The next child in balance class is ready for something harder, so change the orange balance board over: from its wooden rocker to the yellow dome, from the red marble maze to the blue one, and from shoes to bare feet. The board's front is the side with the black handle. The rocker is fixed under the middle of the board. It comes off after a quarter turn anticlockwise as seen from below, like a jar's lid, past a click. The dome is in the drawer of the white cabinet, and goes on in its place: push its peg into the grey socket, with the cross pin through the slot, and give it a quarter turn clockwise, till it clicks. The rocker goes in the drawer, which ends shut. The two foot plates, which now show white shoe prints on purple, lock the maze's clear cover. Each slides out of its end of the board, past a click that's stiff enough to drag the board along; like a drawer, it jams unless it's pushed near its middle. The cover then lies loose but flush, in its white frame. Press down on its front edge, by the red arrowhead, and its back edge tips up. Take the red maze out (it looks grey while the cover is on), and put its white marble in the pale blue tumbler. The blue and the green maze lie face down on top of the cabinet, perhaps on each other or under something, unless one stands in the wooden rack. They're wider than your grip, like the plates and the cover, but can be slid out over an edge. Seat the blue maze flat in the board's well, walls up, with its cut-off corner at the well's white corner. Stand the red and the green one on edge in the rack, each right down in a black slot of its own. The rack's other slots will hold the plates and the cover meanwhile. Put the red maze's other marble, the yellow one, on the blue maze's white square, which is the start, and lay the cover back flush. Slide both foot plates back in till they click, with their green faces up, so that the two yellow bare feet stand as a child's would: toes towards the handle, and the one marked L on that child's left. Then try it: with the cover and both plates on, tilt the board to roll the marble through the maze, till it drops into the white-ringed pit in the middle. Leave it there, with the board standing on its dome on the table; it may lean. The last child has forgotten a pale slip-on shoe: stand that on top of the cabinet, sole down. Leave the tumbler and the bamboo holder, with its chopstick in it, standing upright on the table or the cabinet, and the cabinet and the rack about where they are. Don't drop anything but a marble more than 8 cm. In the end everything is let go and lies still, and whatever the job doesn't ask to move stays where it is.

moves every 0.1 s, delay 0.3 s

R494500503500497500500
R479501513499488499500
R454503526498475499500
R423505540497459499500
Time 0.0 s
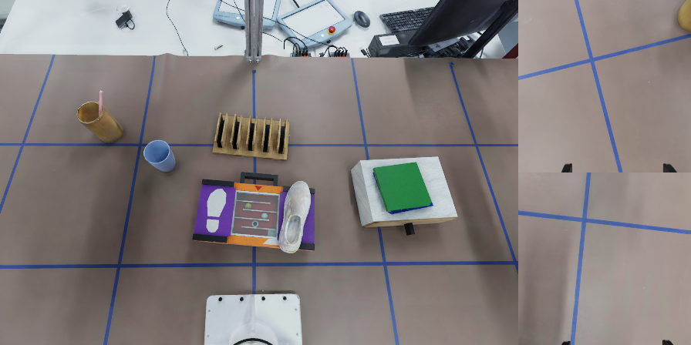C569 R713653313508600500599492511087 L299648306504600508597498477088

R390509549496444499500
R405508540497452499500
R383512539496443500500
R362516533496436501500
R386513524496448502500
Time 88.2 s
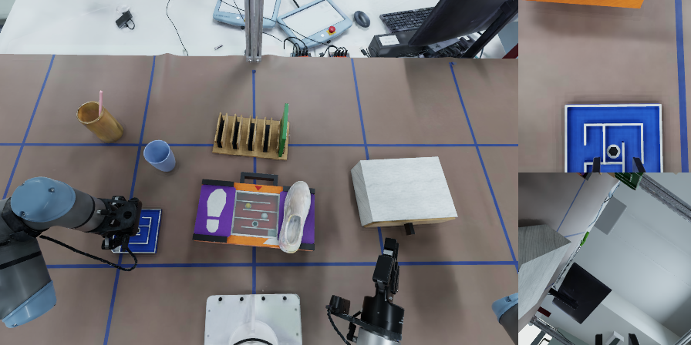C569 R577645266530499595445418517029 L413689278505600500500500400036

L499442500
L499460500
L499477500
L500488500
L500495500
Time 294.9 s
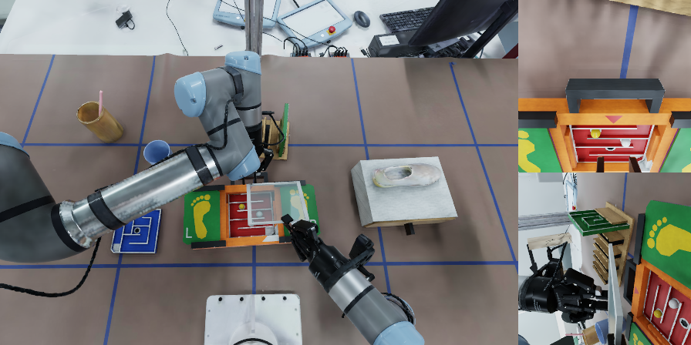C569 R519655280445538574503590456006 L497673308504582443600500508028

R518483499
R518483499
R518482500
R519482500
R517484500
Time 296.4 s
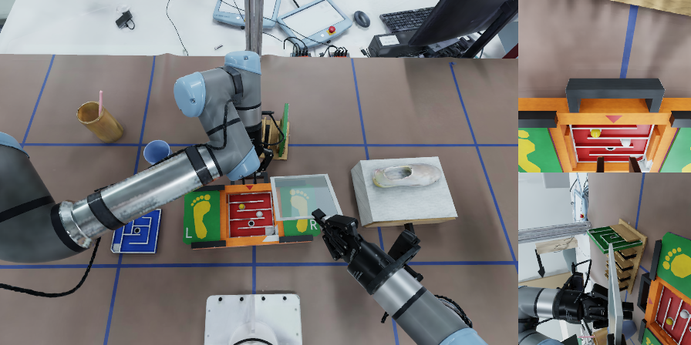C569 R535640280445538574503590456006 L497673308504582443600500508028

R517483500
R518482500
R518482500
R518482500
R518482500
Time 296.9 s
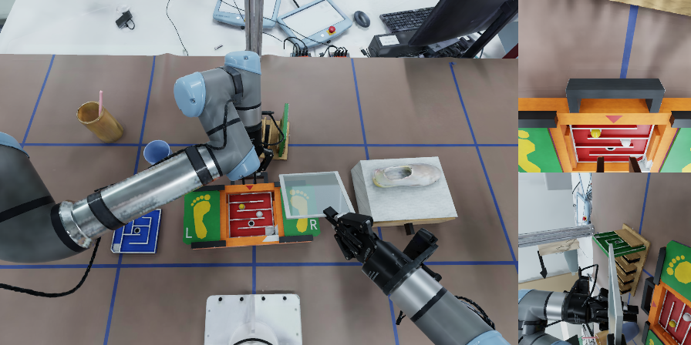C569 R540636281445538574503590456006 L497673308504582443600500508028

R516484500
R515484500
R514485500
R513486500
R512487500
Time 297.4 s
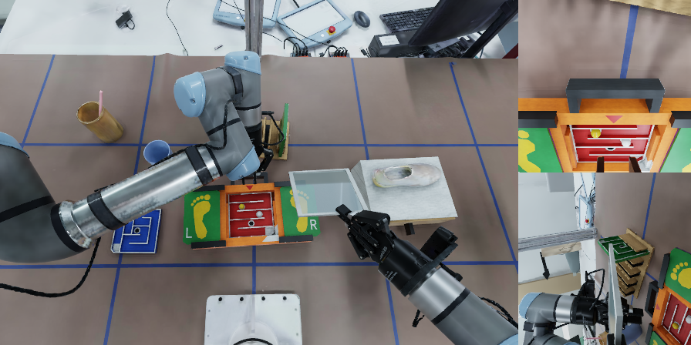C569 R545631281445538574503590456006 L497673308504582443600500508028

R512489500
R511490500
R510491500
R508491500
R507492500
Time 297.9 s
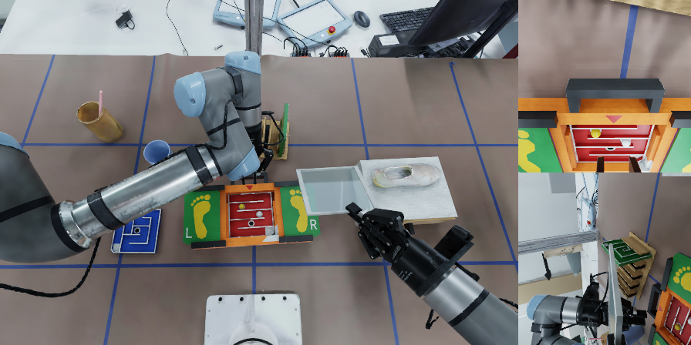C569 R549628281445538574503590456006 L497673308504582443600500508028

R507492500
R506493500
R506493500
R505494500
R505495500
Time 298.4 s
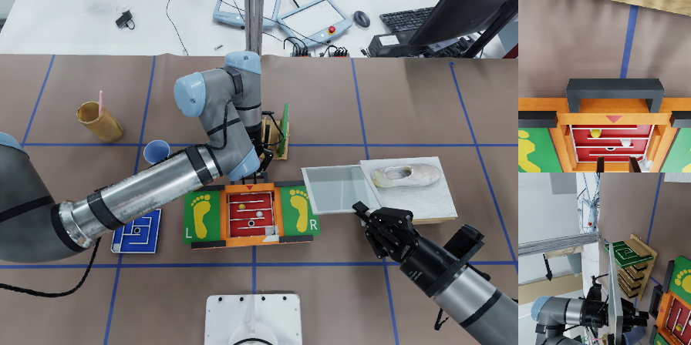C569 R551625281445538574503590456006 L497673308504582443600500508028

R504495500
R504495500
R503495500
R503496500
R503496500
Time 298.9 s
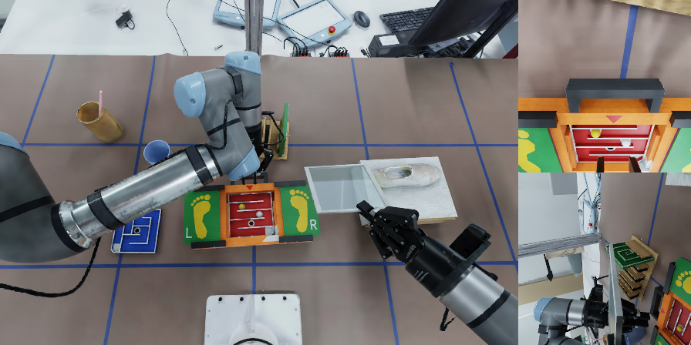C569 R553624281445538574503590456006 L497673308504582443600500508028

R503496500
R504496500
R504496500
R504496500
R503496500
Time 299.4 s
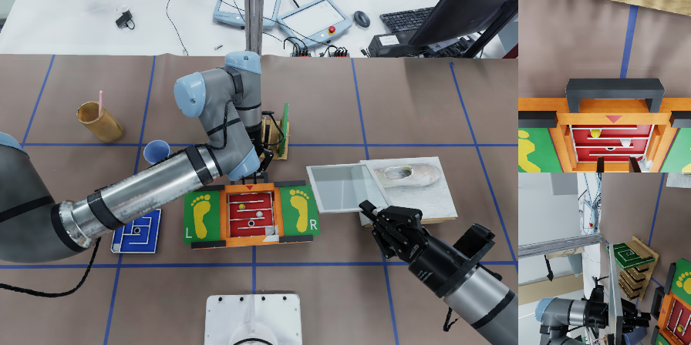C569 R554623281445538574503590456006 L497673308504582443600500508028

R503496500
R502497500
R501497500
R501498500
hold
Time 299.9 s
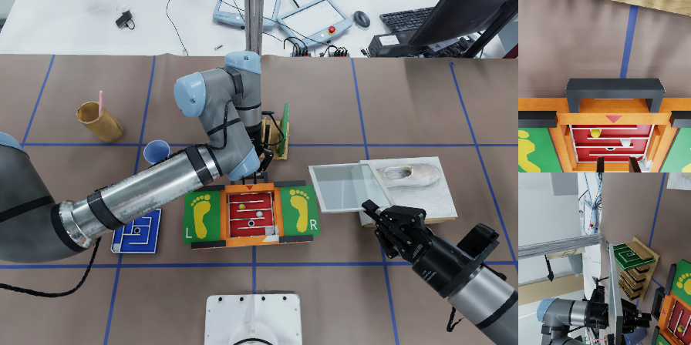C569 R555622281445538574503590456006 L497673308504582443600500508028

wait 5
L502503496
L504506491
L506510486
L505510487
L505512485
L505512484
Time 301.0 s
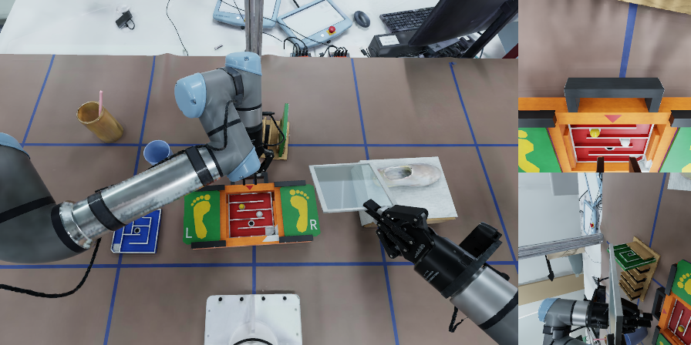C569 R555622281445538574503590456006 L497674307504582443600500508028

L506513483
L505511485
L505512484
L505512483
L506513482
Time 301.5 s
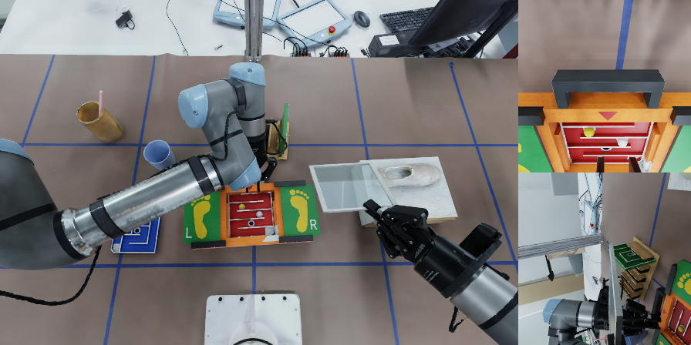C569 R555622281445538574503590456006 L499676303504582443600500508028

L505512484
L505512484
L505512484
L505513483
L505512485
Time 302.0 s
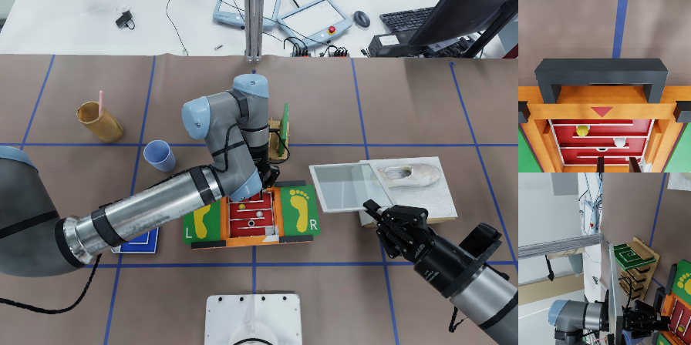C569 R555622281445538574503590456006 L502680298504582443600500508028

L505513484
L505513484
L505514483
L504512486
L503512489
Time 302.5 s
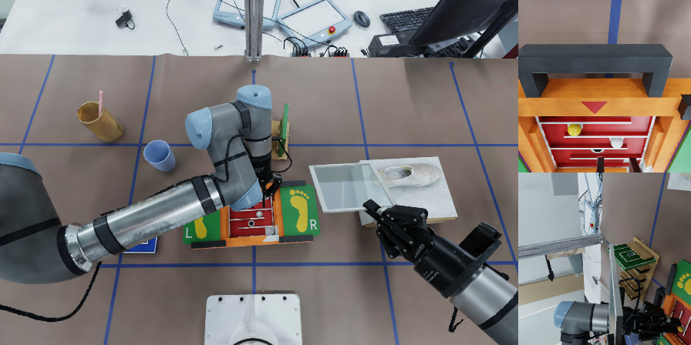C569 R555622281445538574503590456006 L504683293504582443600500508028

L501511491
L500512494
L499513495
L499513496
L499514496
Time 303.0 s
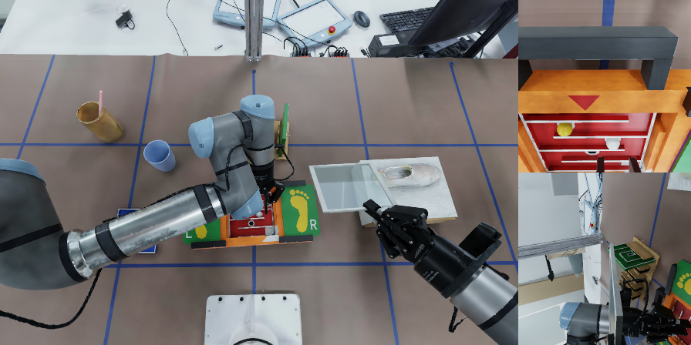C569 R555622281445538574503590456006 L505686289505582443600500508028

L498514497
L498514497
L498511498
L498508498
L498506499500499500472
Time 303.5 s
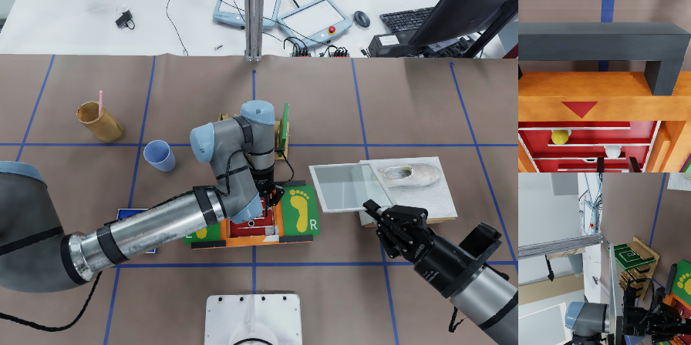C569 R555622281445538574503590456006 L505690288505582443600500508028

L498504499500499500472
L498503500500499500472
L498502500
L499502500500500500482
L499501500500500500486
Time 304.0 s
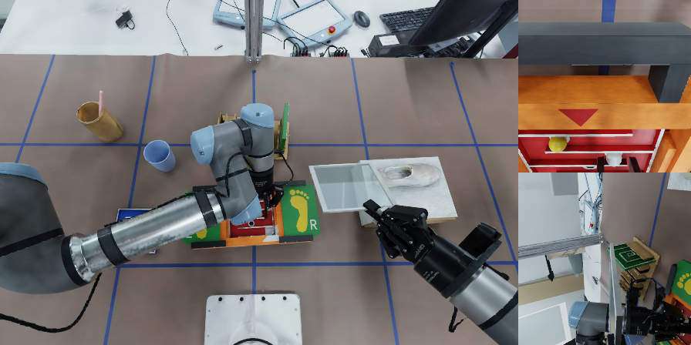C569 R555622281445538574503590456006 L505692288505582443600500508023

L498501500500500500486
L498501500500500501486
L498501500
L498501500
L498501500
hold
L499497500
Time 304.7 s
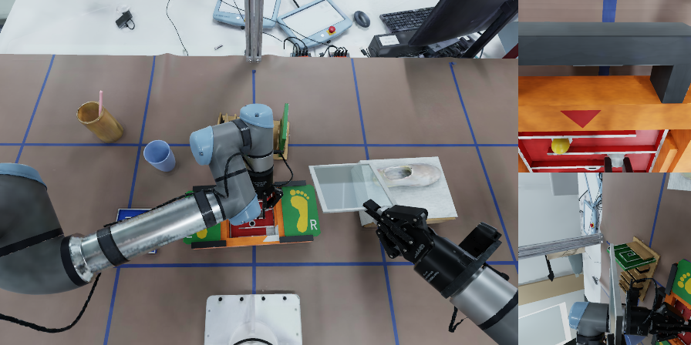C569 R555622281445538574503590456006 L505692288505582443600500508015

L499492500
L499483500
L500474500
L499459501
L499446502
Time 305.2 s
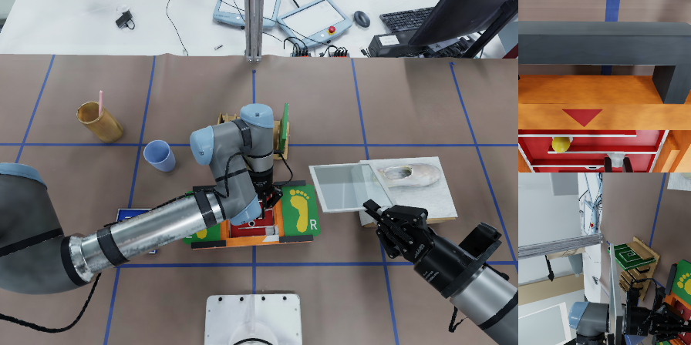C569 R555622281445538574503590456006 L505691288505582443600500509015

L499436501
L499429501
L499444501
L500459501
L500475502
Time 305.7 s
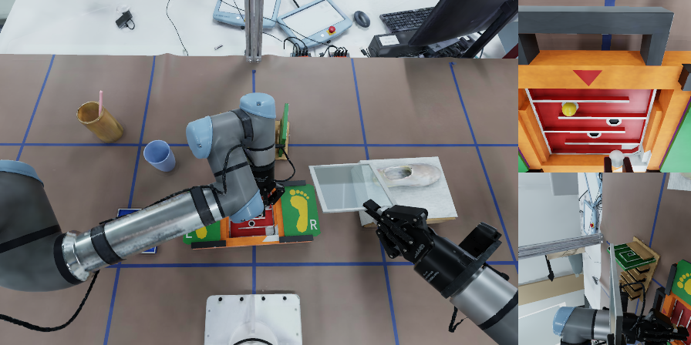C569 R555622281445538574503590456006 L505679287504582443600501508015

L500486502
L501492502
L501495502
L501497502
L501498501
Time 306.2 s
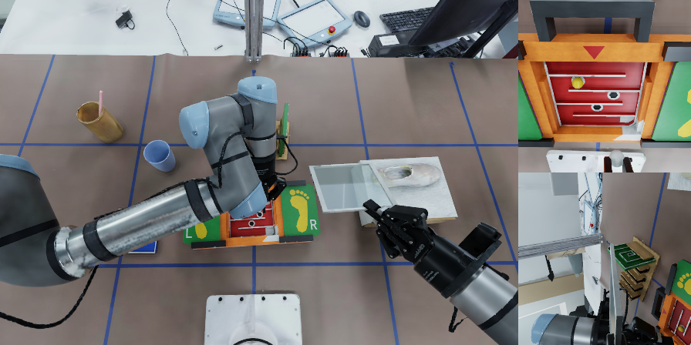C569 R555622281445538574503590456006 L505668287504582443600501508015

hold
hold
hold
hold
hold
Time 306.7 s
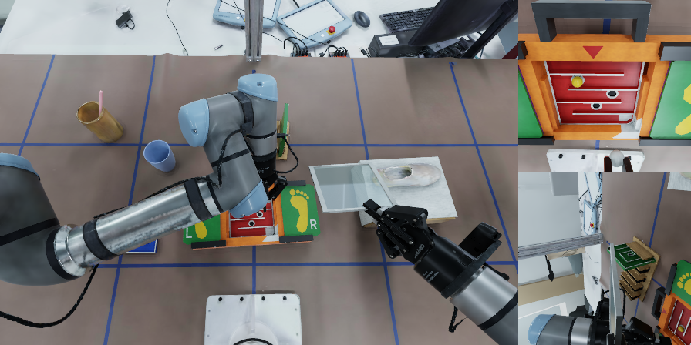C569 R555622281445538574503590456006 L505667288504582443600500508015

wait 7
L478505517502500500490
L424512558508500499490
L351514605516500500490
L361510598515500500490
L389506576512500500490
L354498583514500501490
L387496561511500500490
L411495547509500500490
L384490552511500501490
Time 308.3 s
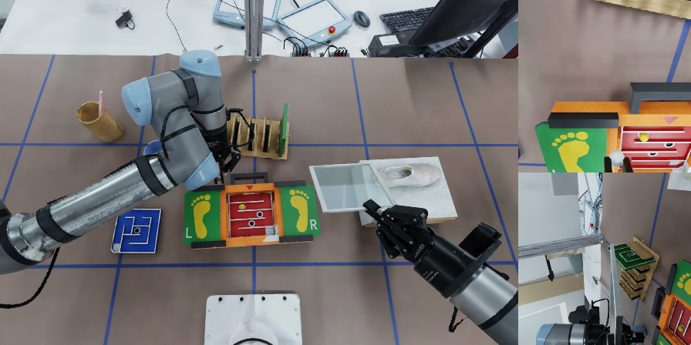C569 R555622281445538574503590456006 L473671310504588453600500508015

L387489546510500501490
L406489538508500501490
L434491525506500501490
L462494514504500500490
L481496507
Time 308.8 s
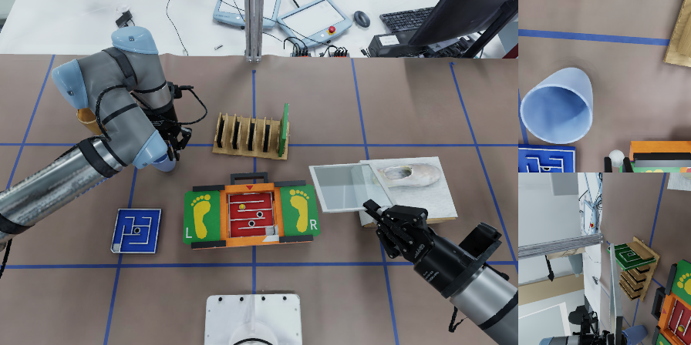C569 R555622281445538574503590456006 L440670326503593463600500508015

L491497504
L496498503
L498498502
hold
hold
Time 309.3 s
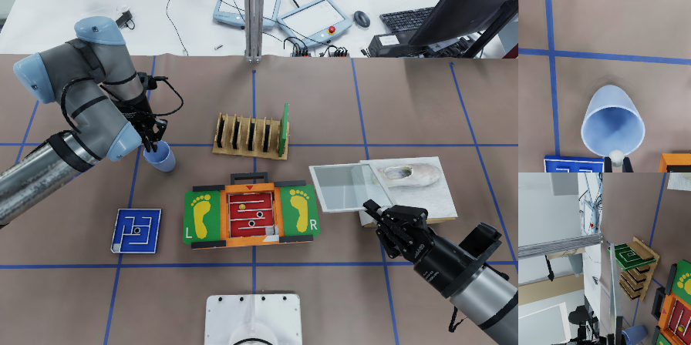C569 R555622281445538574503590456006 L427669330503594467600500508015

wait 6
L501505500
L501510500
L501514501
L501517501
L500520501
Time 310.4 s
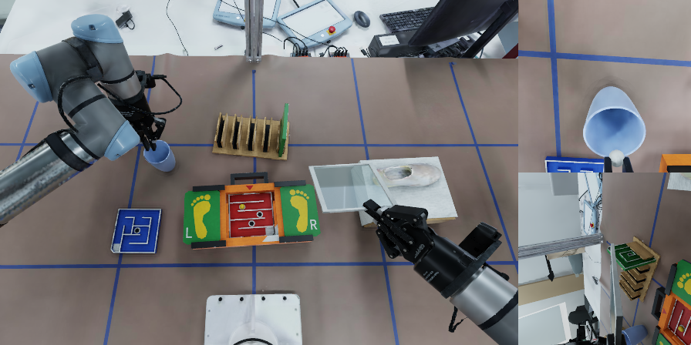C569 R555622281445538574503590456006 L427668331503594467600500508015

L500522501
L500522501
L499523500
L499524500
L498525499
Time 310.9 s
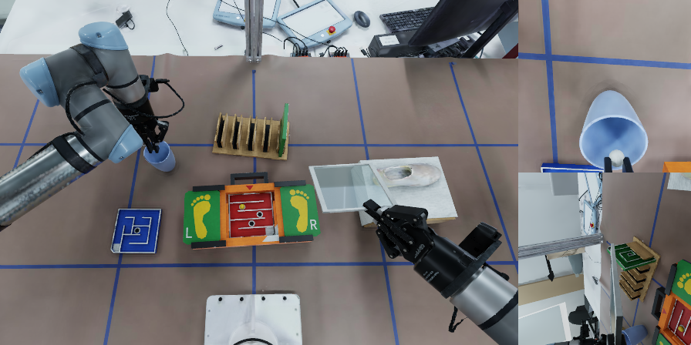C569 R555622281445538574503590456006 L427673331503594467600499508015

L498520499
L498514499
L498509499
L498505499499500501514
L498504500499500501509
